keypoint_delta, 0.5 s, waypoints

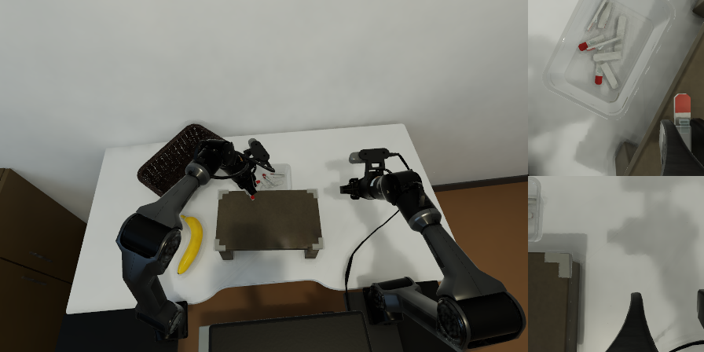R 252 721 400, -5 88 47, 100 1 9, 43. L -53 768 447, 31 94 12, 49 -5 -87, 14. Camera 924, -1 85 52, 100 2 0

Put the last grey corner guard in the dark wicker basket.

R503503504499500501508499500 L372488580461498574455500514
